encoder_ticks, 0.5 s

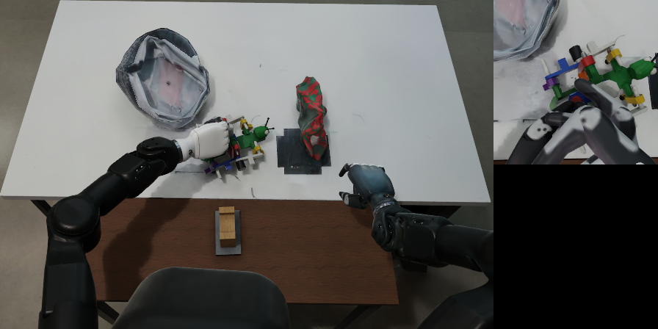R joints -104 -61 133 -19 55 18 -42, 498 -239 187, 21 75 -63, 94 2 34, 35, tips -74 86 152, -81 140 162, -83 101 130, -110 121 131, -96 103 84. L joints -78 27 -88 44 71 -8 24, 654 67 136, 47 1 -88, 2 -100 0, 0, tips 64 106 151, 67 133 155, 74 111 130, 101 133 132, 88 112 84. Camera 28 -40 1102, 49 2 -87, 5 -100 1
868,1350,3559,1831,2676,2258,1567,35,-74,86,152,-81,140,162,-83,101,130,-110,121,131,-96,103,84,1157,2356,1049,2554,2857,1956,2316,0,64,106,151,67,133,155,74,111,130,101,133,132,88,112,84

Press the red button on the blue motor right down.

868,1350,3559,1831,2676,2258,1567,41,-74,87,152,-81,140,161,-83,101,130,-110,121,131,-96,103,84,1179,2335,1043,2586,2866,1973,2334,0,64,106,151,67,133,155,74,111,130,101,133,132,88,112,84
